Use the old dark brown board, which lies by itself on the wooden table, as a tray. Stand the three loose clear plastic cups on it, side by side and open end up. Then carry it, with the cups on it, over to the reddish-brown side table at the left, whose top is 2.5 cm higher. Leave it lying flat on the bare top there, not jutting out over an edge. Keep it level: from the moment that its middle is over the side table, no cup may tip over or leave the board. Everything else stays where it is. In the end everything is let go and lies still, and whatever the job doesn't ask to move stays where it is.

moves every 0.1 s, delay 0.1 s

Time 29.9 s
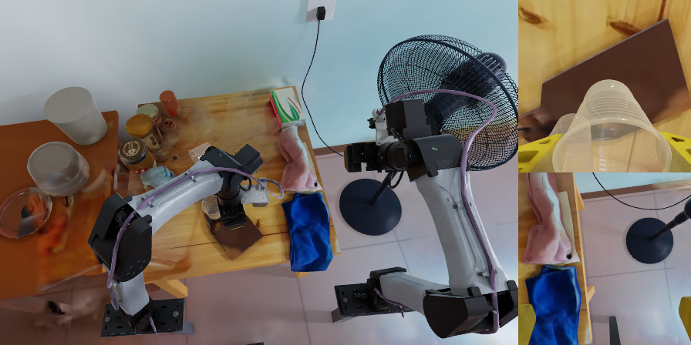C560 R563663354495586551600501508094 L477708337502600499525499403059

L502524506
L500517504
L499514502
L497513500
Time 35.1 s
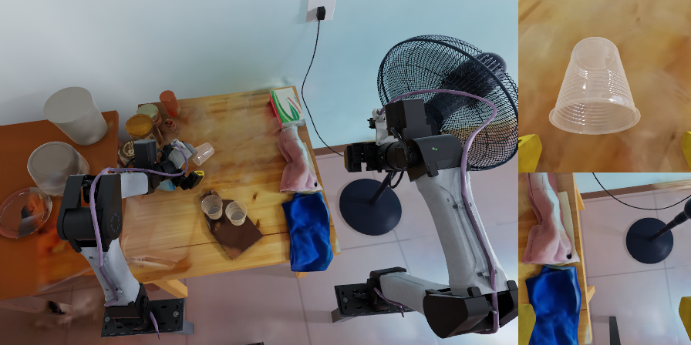C560 R563663354495586551600501508094 L440723388554559560566515426094

L506503522503496501500
L502499516502496501500
L500499512502496501500
L499498510501497501500
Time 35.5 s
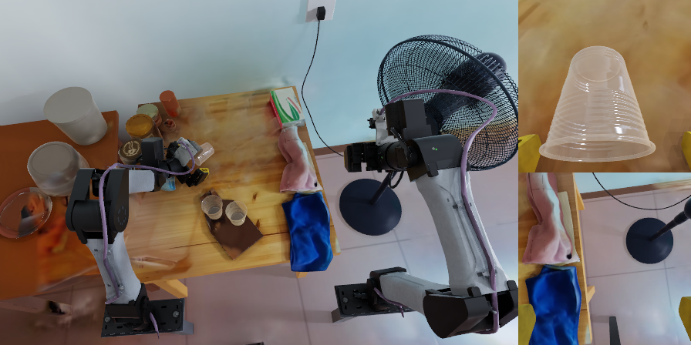C560 R563663354495586551600501508094 L443725392553558561566516427094

L499499510501497501500
L499500509501497501495
L499500508500497501495
L499500506500498501492
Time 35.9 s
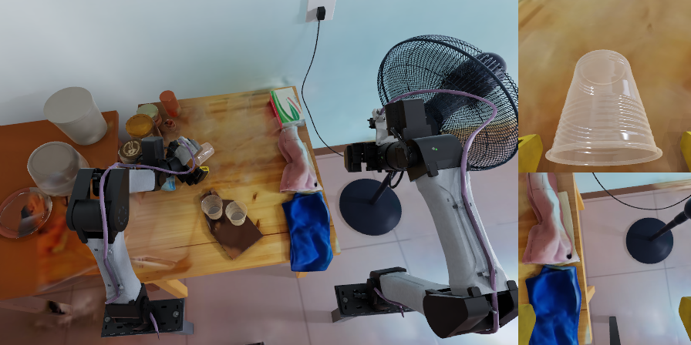C560 R563663354495586551600501508094 L442724393553558562567517428091

L499499504500499500492
L499500502500499500492
L500502500499500500492
L500502499499500500492
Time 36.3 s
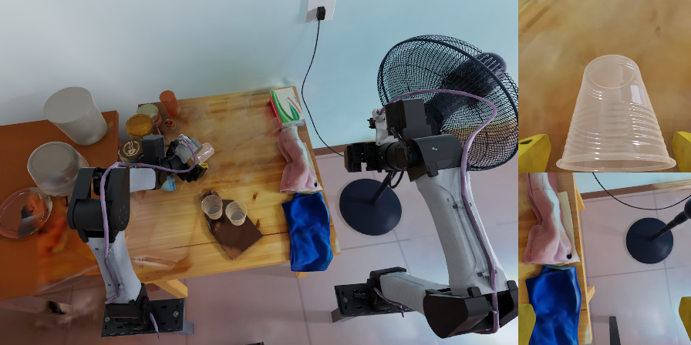C560 R563663354495586551600501508094 L442724395551558563568517429080

L500501499500500500492
L500500499500500500492
L500500499500500500492
L500500499500500500492
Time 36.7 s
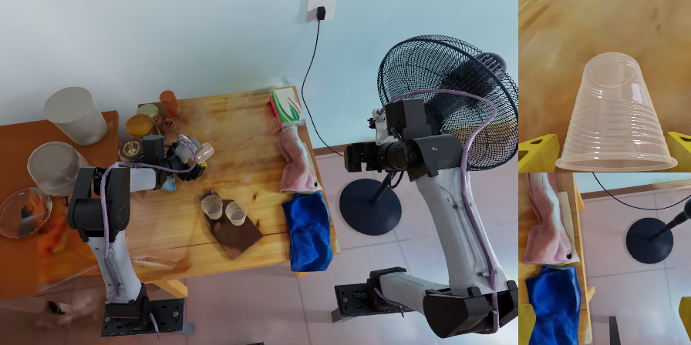C560 R563663354495586551600501508094 L442724395551558563568517429068

L500500499500500500492
L500500499500500500492
L500500499500500500492
L500500499500500500495
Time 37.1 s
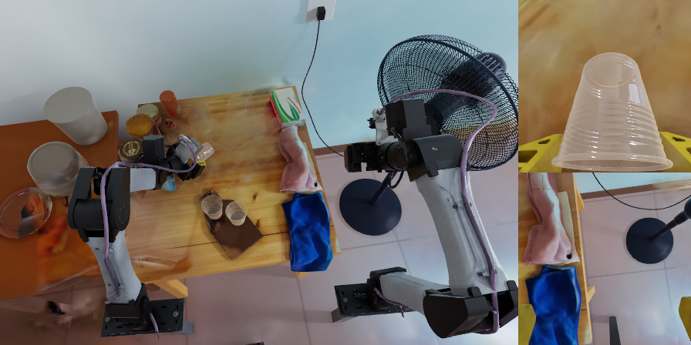C560 R563663354495586551600501508094 L442724395551558563568517429060

L500494499500500500495
L500487498500501500506
L504472490500504505500
L507457482500508510500
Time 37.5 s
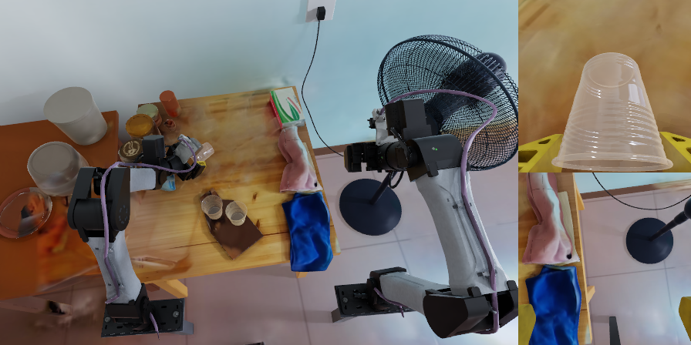C560 R563663354495586551600501508094 L442724394551559563568517429060

L513442470502515518500
L517436461503520524500
L518442450502525531500
L517451441499527535500
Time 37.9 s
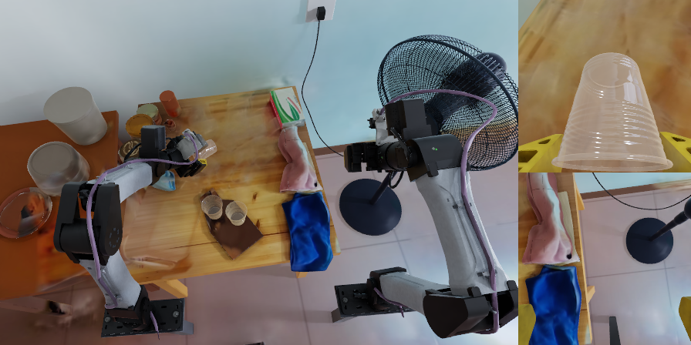C560 R563663354495586551600501508094 L448707387550565558554529421060

L515464433497528539500
L512472429496528541500
L510480427496529543500
L507484429497529544500
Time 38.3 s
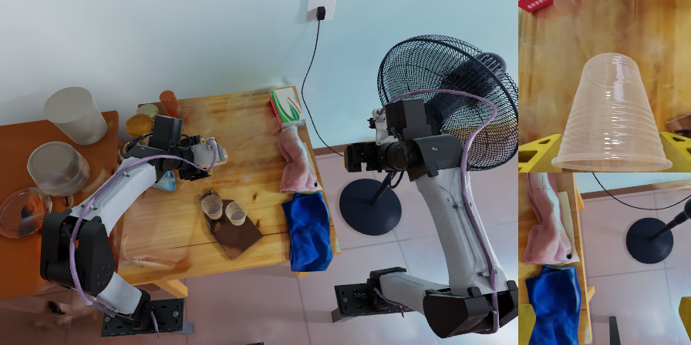C560 R563663354495586551600501508094 L458692371540579546516543411060

L504489431498528544500
L502491432499528543500
L500495434500527543500
L499496437501527543500
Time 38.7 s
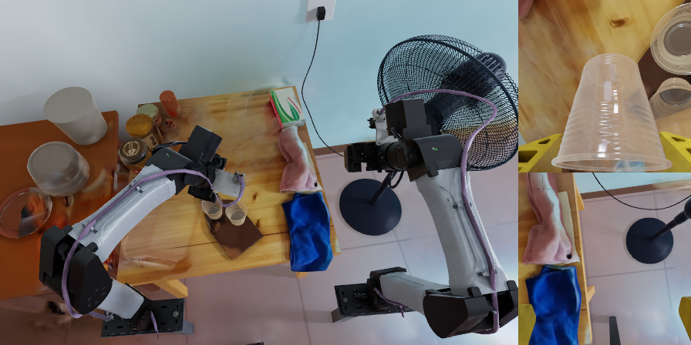C560 R563663354495586551600501508094 L468689351518592535469539413060

L498498441502526542500
L498501445503526541500
L495506455502521537500
L492508464502517533500
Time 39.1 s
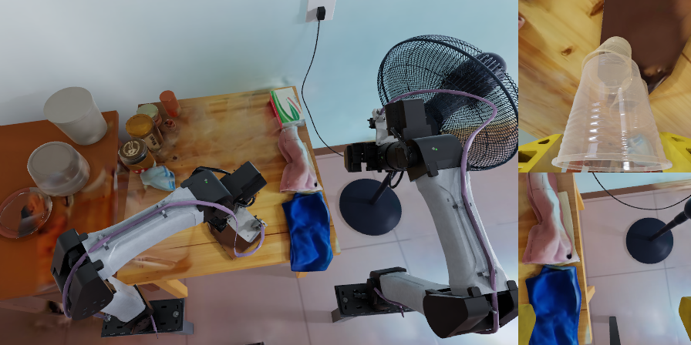C560 R563663354495586551600501508094 L477689331496594535432523430060

L489504476502512527500
L489500483502509521500
L488496490502505515500
L487495495501502510500
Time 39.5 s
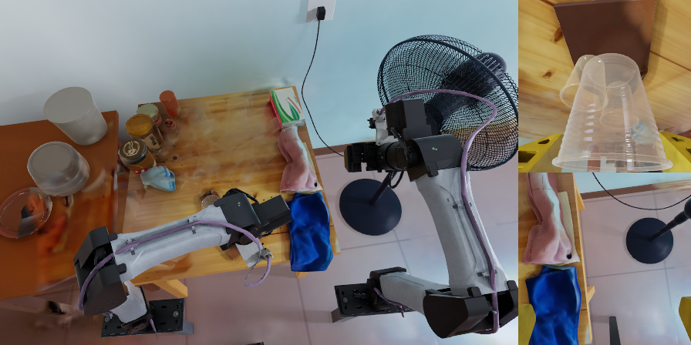C560 R563663354495586551600501508094 L479693322480591537418506442060

L486494499501500507500
L488494500500499506500
L488495499500499506500
L489495499500499505500
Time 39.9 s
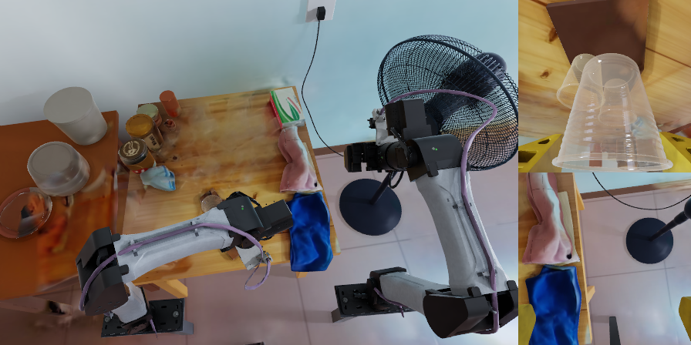C560 R563663354495586551600501508094 L478692322478590539418504443060

L490496499500499505500
L493498499499500503500
L496498500
L498499500
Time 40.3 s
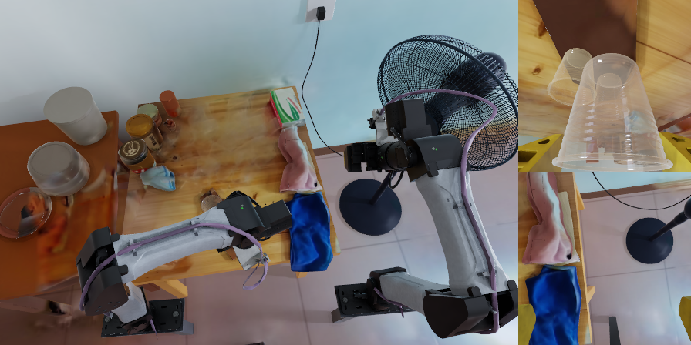C560 R563663354495586551600501508094 L476691321474589538418501443060

hold
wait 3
L500506501501500499500
L499511502503500499500
L499526502503500499500
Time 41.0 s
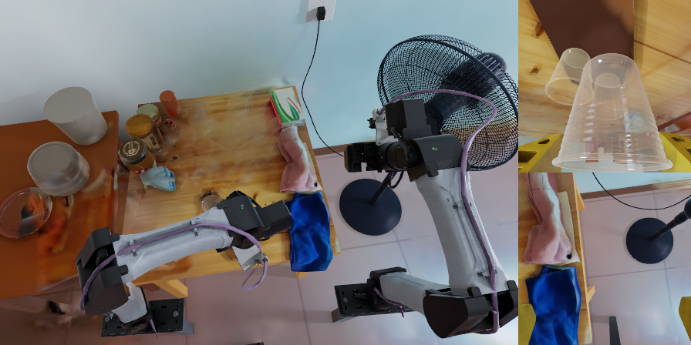C560 R563663354495586551600501508094 L476692321474589538418500443060

L498539502504500499500
L501543503504500497500
L504543505504500496500
L508536506503499495500
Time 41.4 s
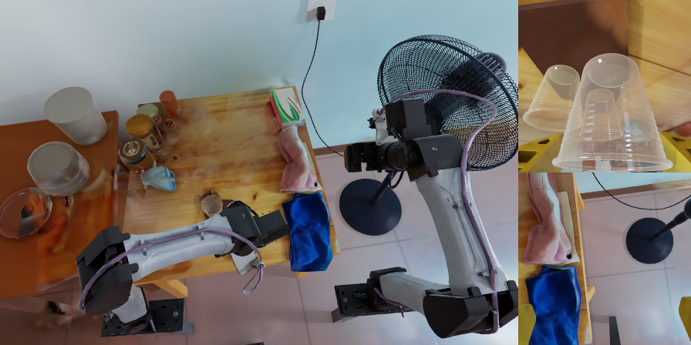C560 R563663354495586551600501508094 L473703321471588539418498443060

L508533505503499496500
L507526504502500497500
L504520502502500498500
L503513502
